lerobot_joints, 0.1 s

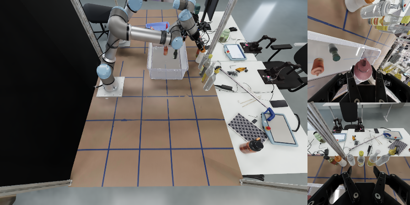R joints 92 -63 73 -140 -91 1, 823 -212 332, 64 0 -77, 1 -100 0, 75. L joints -95 -132 -52 -98 48 -16, 704 -1 255, -19 -66 -73, 33 -74 58, 55. Camera 436 -1116 995, -1 49 -87, 100 0 -1
{"right_j1.pos": 92.4, "right_j2.pos": -63.0, "right_j3.pos": 73.3, "right_j4.pos": -139.7, "right_j5.pos": -91.3, "right_j6.pos": 1.4, "right_grip.pos": 86, "left_j1.pos": -94.8, "left_j2.pos": -131.6, "left_j3.pos": -52.1, "left_j4.pos": -97.9, "left_j5.pos": 47.7, "left_j6.pos": -15.5, "left_grip.pos": 62}

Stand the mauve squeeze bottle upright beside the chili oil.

{"right_j1.pos": 92.4, "right_j2.pos": -63.0, "right_j3.pos": 73.3, "right_j4.pos": -139.7, "right_j5.pos": -91.3, "right_j6.pos": 1.4, "right_grip.pos": 86, "left_j1.pos": -89.1, "left_j2.pos": -137.1, "left_j3.pos": -41.8, "left_j4.pos": -96.0, "left_j5.pos": 47.4, "left_j6.pos": 16.0, "left_grip.pos": 17}
